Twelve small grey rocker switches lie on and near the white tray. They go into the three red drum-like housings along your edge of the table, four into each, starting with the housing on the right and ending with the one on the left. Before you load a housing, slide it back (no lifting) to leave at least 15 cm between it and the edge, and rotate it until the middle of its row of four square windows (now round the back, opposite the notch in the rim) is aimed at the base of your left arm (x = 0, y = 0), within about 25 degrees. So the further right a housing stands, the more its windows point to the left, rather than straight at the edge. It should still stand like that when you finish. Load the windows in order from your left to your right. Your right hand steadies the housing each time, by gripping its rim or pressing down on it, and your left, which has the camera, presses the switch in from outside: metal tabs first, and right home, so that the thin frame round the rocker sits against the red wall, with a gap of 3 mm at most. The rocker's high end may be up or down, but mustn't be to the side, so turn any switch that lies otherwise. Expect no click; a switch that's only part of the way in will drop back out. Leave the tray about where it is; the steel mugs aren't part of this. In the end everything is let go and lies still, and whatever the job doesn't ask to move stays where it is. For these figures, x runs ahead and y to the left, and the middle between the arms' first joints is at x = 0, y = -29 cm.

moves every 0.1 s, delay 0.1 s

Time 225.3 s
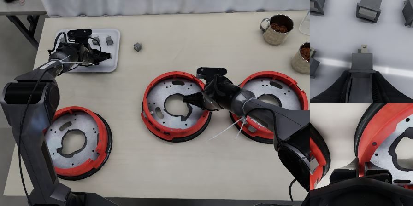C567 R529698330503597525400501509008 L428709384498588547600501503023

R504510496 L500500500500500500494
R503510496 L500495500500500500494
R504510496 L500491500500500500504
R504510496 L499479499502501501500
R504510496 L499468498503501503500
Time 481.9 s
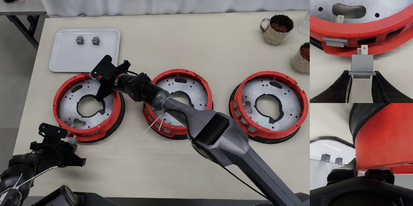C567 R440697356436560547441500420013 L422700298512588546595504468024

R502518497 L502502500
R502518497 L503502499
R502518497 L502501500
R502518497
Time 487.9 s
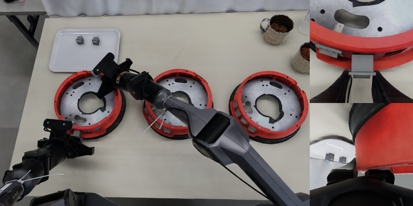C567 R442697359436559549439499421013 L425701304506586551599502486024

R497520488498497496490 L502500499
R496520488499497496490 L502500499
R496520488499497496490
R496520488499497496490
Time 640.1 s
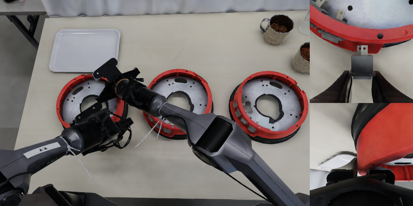C567 R449699352455572553424500435013 L451697302483597514581506558024

R501502499
hold
hold
hold
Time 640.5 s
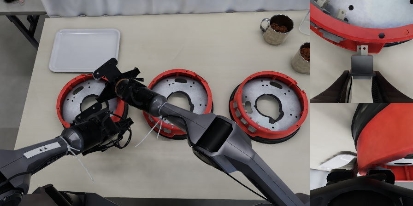C567 R449699353456572554424501436013 L451697302483597514581506558024

hold
hold
R500501499499500500487
R500501499499500500487
R501501499500500500490
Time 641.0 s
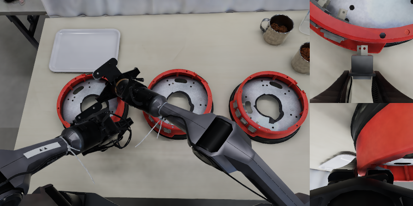C567 R449699353456572553424501436011 L451697302483597514581506558024

R500501499500500500490
R500501499499500500490
R500503499
R500505499
R500507500
R500509499
R500511499
R500513500
R500513499
R500512499
R500513499
R500512500
R500512499
R500512499
R500511500
R500511499
R500511499
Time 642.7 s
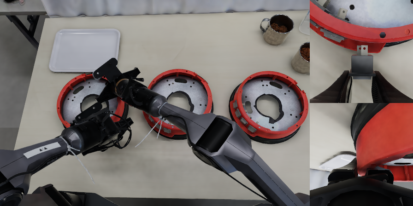C567 R449699353456572554423501436011 L451697302483597514581506558024

R500511499
R500511499
R500511499
R500511499
R500511499
R500511499
R500511499 L501501502501499497500
R500511499 L503502504502498494500
R500511499 L502501504501498494500
R500511499 L503499503501499496500
R500511499 L501498503
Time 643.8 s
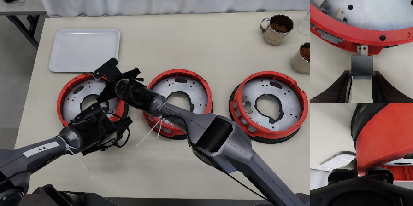C567 R449699353456572554423501436011 L452698303487598515580502560024

R500511499 L500498503
R500511499 L499498504
R500511499 L499498504
R500511499 L498499504
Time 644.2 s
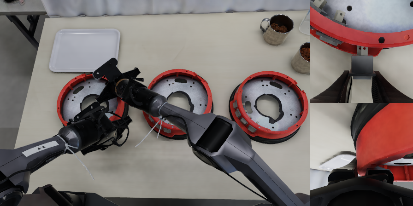C567 R449699353456572554423501436011 L451698303487598515580502560024

R500511499 L497500504
R500511499 L498500503
R500511499
R500511499
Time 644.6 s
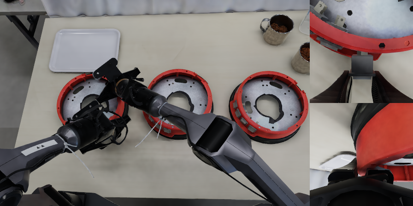C567 R449699353456572554423501436011 L450698304487598515580501560024

R500511499
R500511499
R500511499
R500511499
R500511499
R500511499
R500511499
R500511499
R500511499
R500511499
R500511499 L500500501500501500500
R500511499 L499501503501502500500
R500511499 L499500503
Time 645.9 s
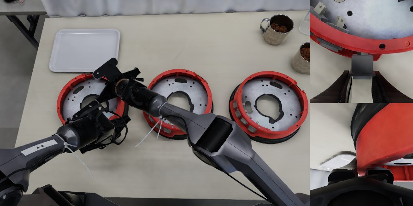C567 R449699353456572554423501436011 L450699304488598515580501559024

R500511499 L499500503
R500511499 L500498503
R500511499 L501497503
R500511499 L501496503
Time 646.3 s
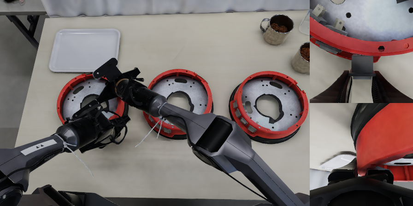C567 R449699353456572554423501436011 L450699305488598515581501559024

R500511499 L502495505
R500511499 L503495505
R500511499 L503495505
R500511499 L503495506
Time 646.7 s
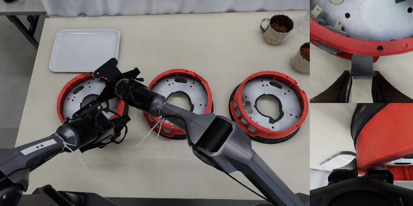C567 R449699353456572554423501436011 L450699305488598515581501558024

R500511499 L502496506
R500511499 L500497507
R500511499 L499498507
R500511499 L498499507
